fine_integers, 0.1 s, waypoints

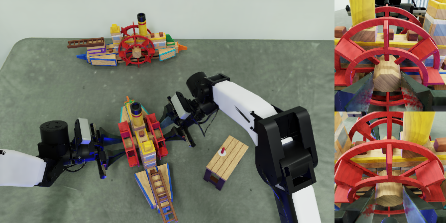R 383 18 69, -31 81 -50, 94 35 -3, 31. L 351 107 67, 31 -91 -25, -94 -33 3, 31. Camera 5 -8 708, 58 0 -81, 1 -100 0
38314,1784,6855,-12592,-17723,-6909,3134,35125,10706,6691,16788,-11568,12632,3124

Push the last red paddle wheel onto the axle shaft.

38333,1848,6900,-12659,-17741,-6892,4592,35182,10656,6783,16779,-11596,12682,4644
